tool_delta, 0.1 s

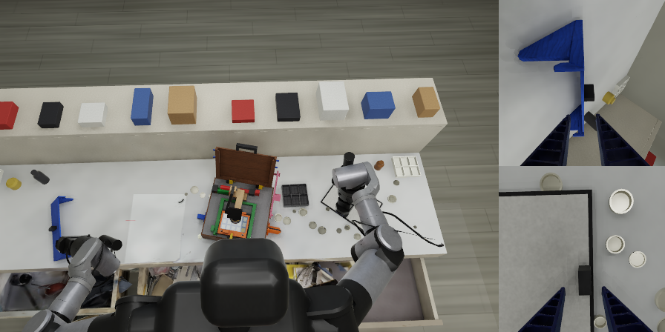R 387 1298 409, 21 97 -15, -61 0 -79, 40. L -667 1258 287, -75 60 28, -66 -72 -21, 29. Camera 1341, 1 91 42, 100 -1 0

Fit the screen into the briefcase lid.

R501500508500500500499 L500500500500500500499
